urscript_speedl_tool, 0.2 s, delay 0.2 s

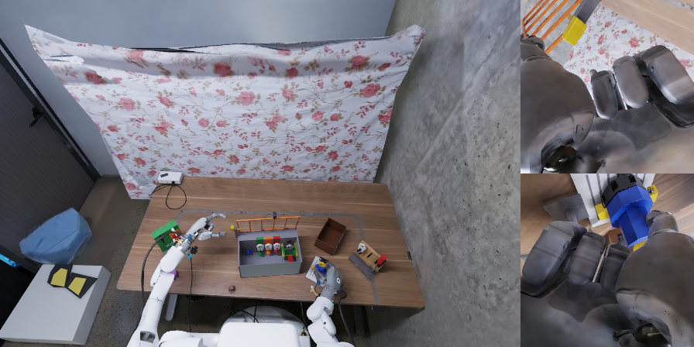R 271 1262 487, -23 79 57, -93 -2 -36, 33, tips -54 -139 234, -51 -183 235, -22 -137 133, -3 -139 130, 16 -145 125. L -184 1083 614, 94 34 6, -7 0 100, 72, tips -85 123 222, -85 207 221, -35 144 124, -15 144 123, 4 153 118. Camera 1332, -1 76 65, 100 2 0

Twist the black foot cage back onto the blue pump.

speedl(in_tool([0.007, 0.001, 0.014, 0.00, 0.00, 0.00]), a=5) # right
rq_move(255) # right
set_thumb([0.000, 0.000, 0.000]) # right
set_index([0.000, 0.000, 0.000]) # right
set_middle([0.000, 0.000, 0.000]) # right
set_ring([0.000, 0.000, 0.000]) # right
set_little([0.000, 0.000, 0.000]) # right
speedl(in_tool([0.000, 0.000, 0.000, 0.00, 0.00, 0.00]), a=5) # left
rq_move(51) # left
set_thumb([0.000, 0.000, 0.000]) # left
set_index([0.000, 0.000, 0.000]) # left
set_middle([0.000, 0.000, 0.000]) # left
set_ring([0.000, 0.000, 0.000]) # left
set_little([0.000, 0.000, 0.000]) # left
